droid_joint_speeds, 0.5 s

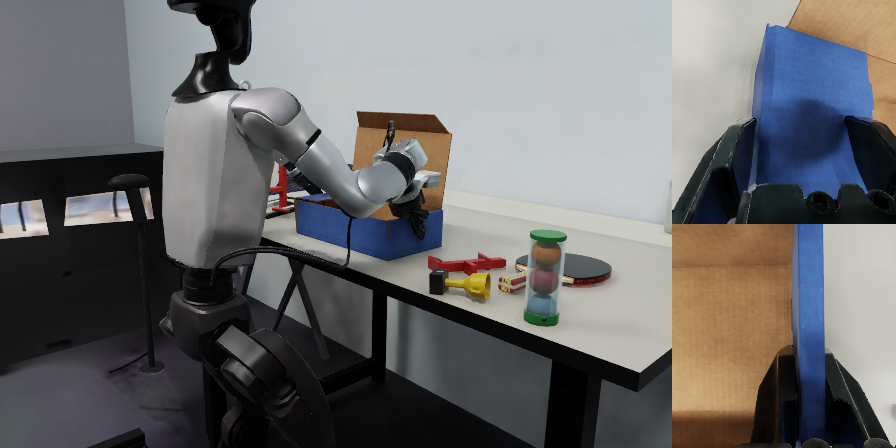R joints -43 -33 8 7 106 75 -74, 333 -156 37, 47 2 -88, 2 -100 -1, 9. L joints -29 29 1 -19 -107 57 71, 326 112 82, 70 -24 -67, 5 -92 39, 54. Camera -491 -902 317, 62 75 -23, 77 -64 0

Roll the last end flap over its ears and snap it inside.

[0.00, 0.00, 0.00, 0.00, 0.00, 0.01, 0.01, 1.00, -0.29, -0.01, -0.35, 0.34, -0.02, 0.11, 0.38, 0.61]
